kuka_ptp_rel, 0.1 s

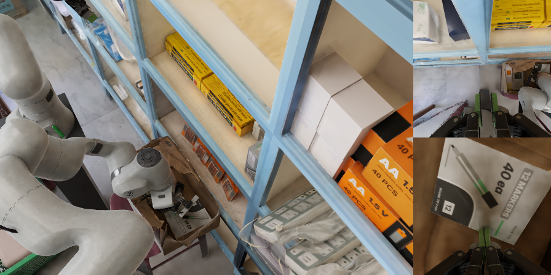R joints -65 -79 145 -126 110 148 56, 249 -52 -358, 11 -14 -98, -92 -40 -4, 0. L joints 0 -88 -3 -165 -1 99 -6, 225 302 262, 37 4 -93, 11 -99 0, 17. Camera 98 -555 1050, 24 43 -87, 87 -49 0

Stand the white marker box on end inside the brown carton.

R: PTP_REL {A1 0.53, A2 -0.43, A3 -0.19, A4 0.56, A5 -4.03, A6 -0.04, A7 4.01}
R: GRIP(0.4)
L: GRIP(16.9)
